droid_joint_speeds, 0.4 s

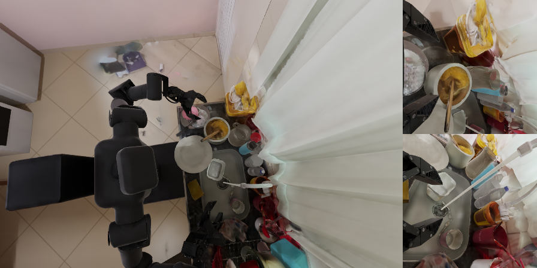R joints 16 -42 -38 -135 -109 78 -26, 364 -248 281, 57 49 -66, 33 -87 -36, 75. L joints 29 36 44 -154 45 73 -23, 363 307 285, 72 -33 -61, -44 -90 -3, 108. Camera 297 -35 1223, 3 21 -98, 99 -12 0

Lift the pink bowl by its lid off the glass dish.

[0.03, -0.38, 0.24, 0.16, -0.37, -0.33, 0.01, 0.31, 0.59, 0.19, 0.26, 0.14, -0.27, -0.35, -0.48, 0.00]
